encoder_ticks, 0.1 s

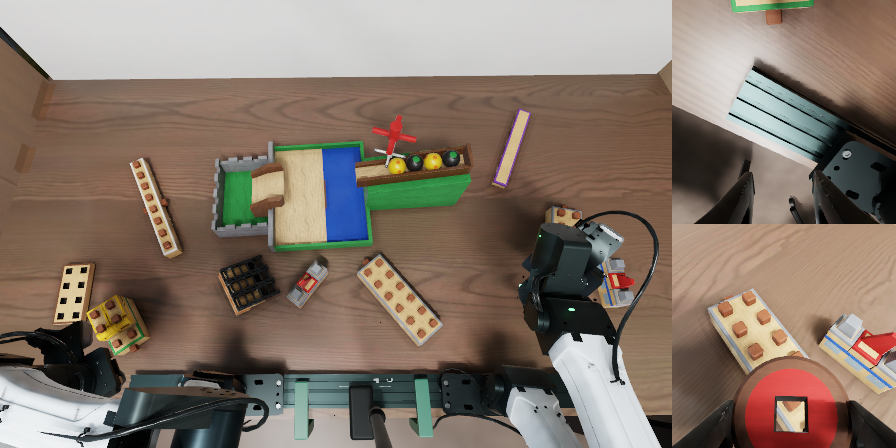R joints -5 53 26 -21 39 24, 234 -378 148, 46 -68 -57, -75 -64 16, 50. L joints 79 67 52 -74 0 50, 27 417 147, 0 0 -100, 51 -86 0, 29. Camera 60 37 806, 34 2 -94, 0 -100 -2
1996,2655,2348,1809,2496,2316,50,2951,2810,2635,1204,2045,2614,29

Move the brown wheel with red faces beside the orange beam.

2059,2679,2427,1775,2472,2284,38,2950,2806,2628,1206,2045,2612,28
